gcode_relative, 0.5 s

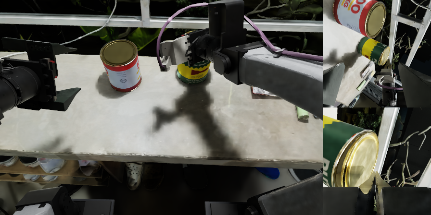R 461 -105 176, 78 35 -52, 48 20 85, 0. L 278 200 241, 82 -11 -57, 56 -7 82, 87. Camera -9 -7 586, 50 2 -87, 2 -100 -1

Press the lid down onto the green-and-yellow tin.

T1 G91 G1 X0.0 Y0.0 Z-1.4
T2 G91 G1 X0.0 Y0.0 Z0.0 A0.0 B0.0 C0.0 S86.8
